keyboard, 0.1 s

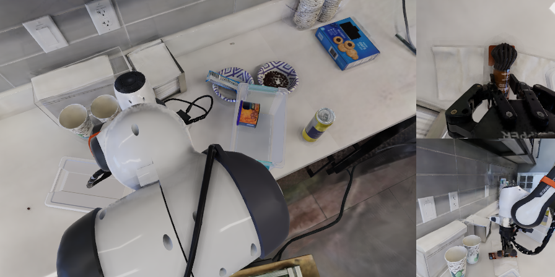R -171 842 351, 0 100 0, -53 0 -85, 33. Camera 863, 0 92 40, 100 0 0

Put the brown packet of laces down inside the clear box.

> r12 x32
